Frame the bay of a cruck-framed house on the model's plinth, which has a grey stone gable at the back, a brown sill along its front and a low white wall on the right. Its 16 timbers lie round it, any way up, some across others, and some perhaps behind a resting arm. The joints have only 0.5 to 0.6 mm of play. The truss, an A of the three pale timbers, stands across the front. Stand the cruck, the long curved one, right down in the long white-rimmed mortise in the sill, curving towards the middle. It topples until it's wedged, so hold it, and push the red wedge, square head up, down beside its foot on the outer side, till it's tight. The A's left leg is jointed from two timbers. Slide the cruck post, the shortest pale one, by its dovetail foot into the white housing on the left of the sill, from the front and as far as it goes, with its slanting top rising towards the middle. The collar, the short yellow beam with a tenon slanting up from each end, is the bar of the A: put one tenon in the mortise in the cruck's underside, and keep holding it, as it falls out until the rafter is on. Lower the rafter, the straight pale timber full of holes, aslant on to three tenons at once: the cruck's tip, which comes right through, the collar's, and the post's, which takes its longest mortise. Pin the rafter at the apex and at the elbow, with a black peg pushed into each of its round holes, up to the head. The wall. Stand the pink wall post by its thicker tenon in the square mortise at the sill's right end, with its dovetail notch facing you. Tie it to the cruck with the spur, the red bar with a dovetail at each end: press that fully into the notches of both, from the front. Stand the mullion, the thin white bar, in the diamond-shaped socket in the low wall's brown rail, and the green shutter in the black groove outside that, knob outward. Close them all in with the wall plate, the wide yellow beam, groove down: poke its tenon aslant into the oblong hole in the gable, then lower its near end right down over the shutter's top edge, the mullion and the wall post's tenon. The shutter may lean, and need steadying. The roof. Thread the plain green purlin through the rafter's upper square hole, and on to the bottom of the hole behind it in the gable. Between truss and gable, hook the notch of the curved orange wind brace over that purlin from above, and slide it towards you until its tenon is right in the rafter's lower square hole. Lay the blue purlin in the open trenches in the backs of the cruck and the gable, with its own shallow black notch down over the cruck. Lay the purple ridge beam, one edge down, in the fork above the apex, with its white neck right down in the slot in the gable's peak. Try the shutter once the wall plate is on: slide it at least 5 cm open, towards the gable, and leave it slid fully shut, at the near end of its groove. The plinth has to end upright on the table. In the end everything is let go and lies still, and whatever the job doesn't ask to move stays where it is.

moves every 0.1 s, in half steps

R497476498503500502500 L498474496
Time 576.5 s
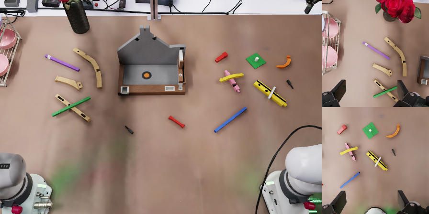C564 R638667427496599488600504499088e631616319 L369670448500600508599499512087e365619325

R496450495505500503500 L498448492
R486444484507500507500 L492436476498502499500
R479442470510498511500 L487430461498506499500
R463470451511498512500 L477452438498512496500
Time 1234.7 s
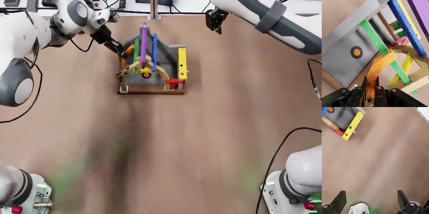C564 R551645394531594512574468559088e613617315 L461735432559578480556442441014e392633340

R445534444494446468500
R440538448491446469500
R433544453490446468500
R429548455490448468500
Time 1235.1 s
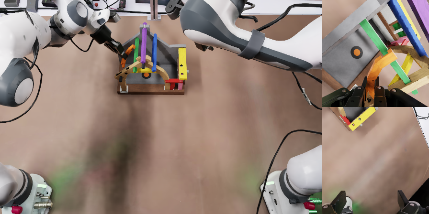C564 R542649385543588520551458575088e610618316 L461735432559578480556442441014e392633340

R447538471491462478500
R445540475489462479500
R442538475489460476500
R454528483488466481500
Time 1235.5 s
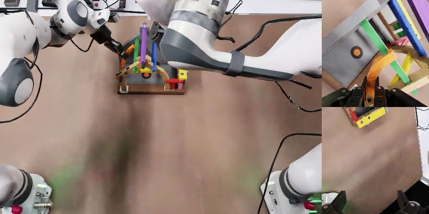C564 R534655380550583527532454583088e604620320 L461735432559578480556442441014e392633340

R441534477488464478500
R434540477487460475500
R447532483487466480500
R439542481486464477500
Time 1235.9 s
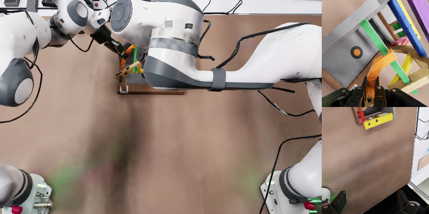C564 R526660376554577534513452587088e597624323 L461735432559578480556442441014e392633340

R435546483485462474500
R445536489488468478500
R439544488487468475500
R435548490486464473500
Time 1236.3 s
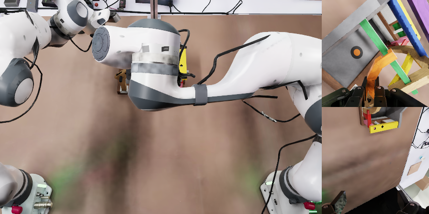C564 R518666374557571541494454588088e590629325 L461735432559578480556442441014e392633340

R448540493488470478500
R442548494487468475500
R438552497488466471500
R451540500487470475500
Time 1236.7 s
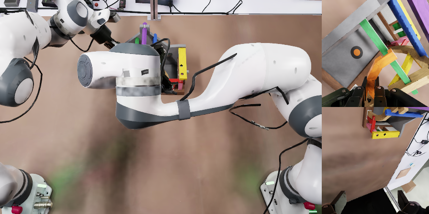C564 R509672372558565549475457587088e582635326 L461735432559578480556442441014e392633340

R446550499486470473500
R442556502486466470500
R452544505488472474500
R446552506489470472500
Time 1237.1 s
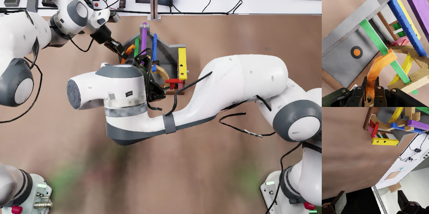C564 R501680372559558556457463583088e574641325 L461735432559578480556442441014e392633340

R443558509489466469500
R453548511489472472500
R447558514489470472500
R441564519489466469500
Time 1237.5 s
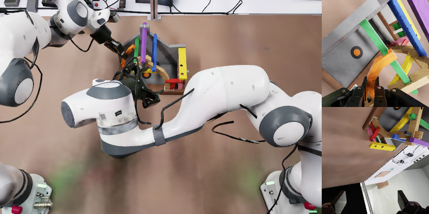C564 R494687373558551563442471576088e568647323 L461735432559578480556442441014e392633340

R449552520488470474500
R447560524490470470500
R444564526490466468500
R452554524489472472500
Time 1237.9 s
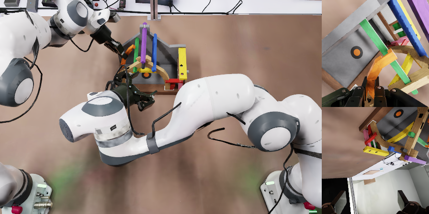C564 R487696375555544571429481567088e564652322 L461735432559578480556442441014e392633340

R451562526490470470500
R449566532491468466500
R456552529490472470500
R455560533491470469500
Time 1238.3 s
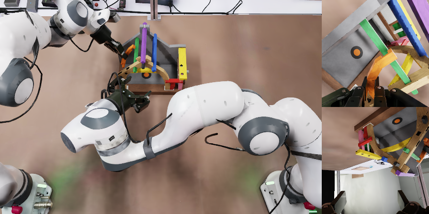C564 R481704378551537578419492557088e560658321 L461735432559578480556442441014e392633340

R453566537492468464500
R463552533493472470500
R463558536494470465500
R463564540494466461500
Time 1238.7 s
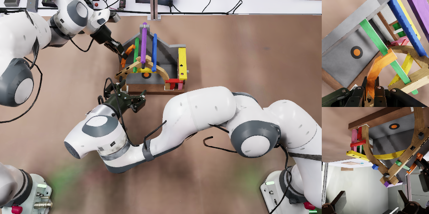C564 R475712382546531583412504547088e558663322 L461735432559578480556442441014e392633340

R472550534494472468500
R473556540496470465500
R471560543497468460500
R466566550499462452500
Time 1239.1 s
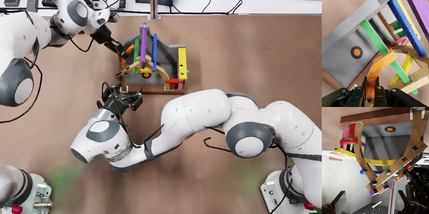C564 R471720387538524589408518534088e557666323 L461735432559578480556442441014e392633340

R469572554499460450500
R475570555500460448500
R479566555501460446500
R484558556501462446500
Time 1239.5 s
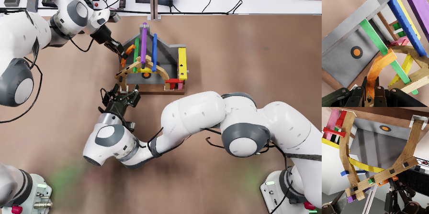C564 R465729394525514596409537518088e556669325 L461735432559578480556442441014e392633340

R488554556502462447500
R497540543499472460500
R503534540498476461500
R504526538498476461500
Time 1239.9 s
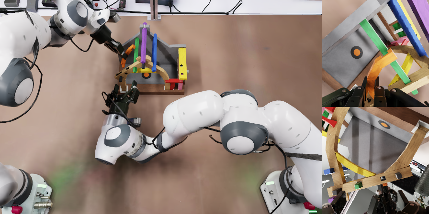C564 R463735400514507599415552508088e557670327 L461735432559578480556442441014e392633340

R505518529499480468500
R510516530499480468500
R512512529499480468500e527464529
R513506525498484473500e526464526
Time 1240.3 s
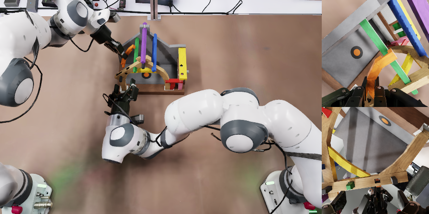C564 R462737403506503600421561503088e558670328 L461735432559578480556442441014e392633340

R517504525496484472500
R516504524496484472500
R516502520496486476500
R518502521496490481500
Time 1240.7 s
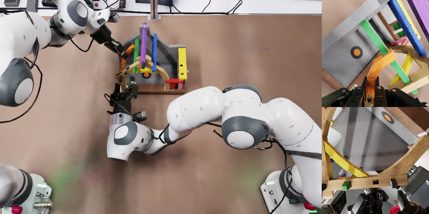C564 R461738406501501600426567500088e559669330 L461735432559578480556442441014e392633340

R518502523495492482500
R517500525495492482500
R518500523495494485500
R519502519494494487500
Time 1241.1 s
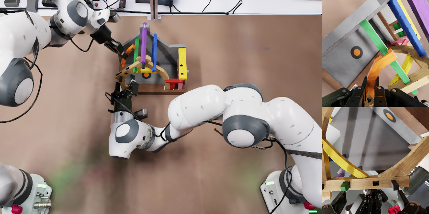C564 R461738408500500600427569500088e559668331 L461735432559578480556442441014e392633340

R519502514494496487500
R517502511493496489500
R518502509493496489500
R518502509493496489500
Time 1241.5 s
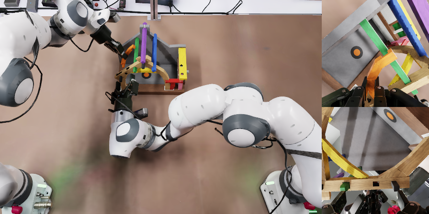C564 R461737408499501600428569499088e560667332 L461735432559578480556442441014e392633340

R518502509495496490500
R517504503495496492500
R511508497496498495500
R507508493
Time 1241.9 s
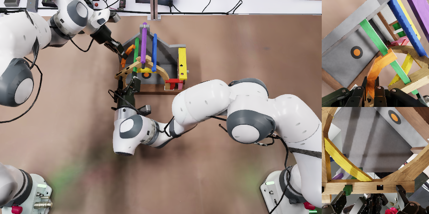C564 R464737410497503600431572496088e562664333 L461735432559578480556442441014e392633340

R501508491
R499506494
R497504498
R496502500
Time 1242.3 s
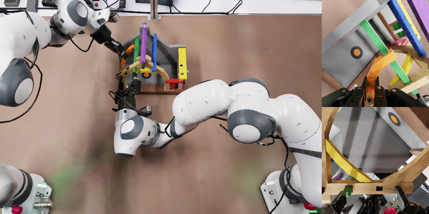C564 R464738409497503600431573495088e562663333 L461735432559578480556442441014e392633340

hold
hold
hold
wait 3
R500506500
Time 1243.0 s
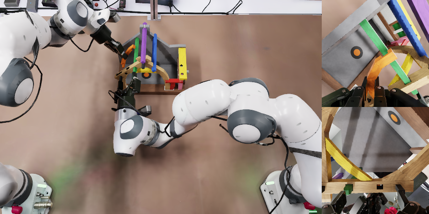C564 R464737409497503600431572496088e562663333 L461735432559578480556442441014e392633340

R500506500
R501508498
R501506498
R500504500
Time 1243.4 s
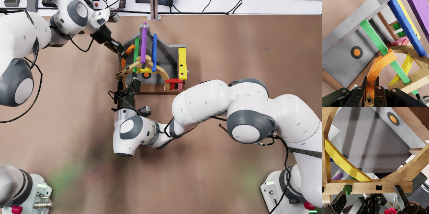C564 R463738409497504600431572495088e562664333 L461735432559578480556442441014e392633340

hold
hold
hold
hold
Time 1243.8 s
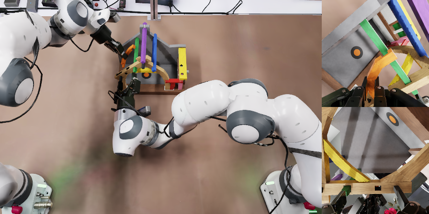C564 R463738409498504600431572496088e562664333 L461735432559578480556442441014e392633340

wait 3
R502500501
R500500504
R500502507
R501502510
R501502513
R500502514
R501502517
R500504519
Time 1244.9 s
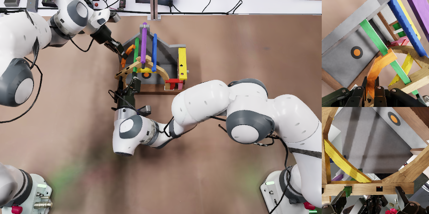C564 R464738410498503600431572497088e562664333 L461735432559578480556442441014e392633340

R499504516
R497504512
R498504511
R496504510
R496504510
